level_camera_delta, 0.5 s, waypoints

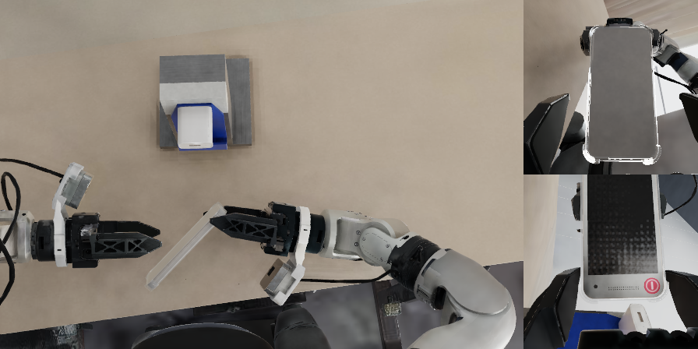R -55 822 150, -98 -18 12, 14 -94 -31, 65. L -133 817 125, 98 17 4, 17 -93 -31, 80. Camera 935, 0 97 24, 100 0 0

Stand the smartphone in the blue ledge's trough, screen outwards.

R507480497488543500459 L455472496507496509500
